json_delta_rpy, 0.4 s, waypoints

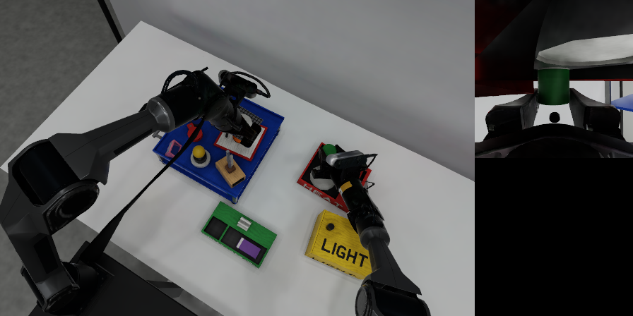R 608 -39 54, 70 62 -34, -66 75 1, 39. L 469 192 198, 34 -3 -94, 8 100 -1, 97. Camera 167 1 835, 34 20 -92, 52 -86 0

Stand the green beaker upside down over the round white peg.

{"right": {"position": {"x": -0.7, "y": 1.6, "z": -4.9}, "rotation": {"roll": -0.3, "pitch": 0.0, "yaw": 0.6}, "grip": 0.00}, "left": {"position": {"x": 0.0, "y": 0.0, "z": 0.1}, "rotation": {"roll": 0.0, "pitch": 0.0, "yaw": 0.1}}}
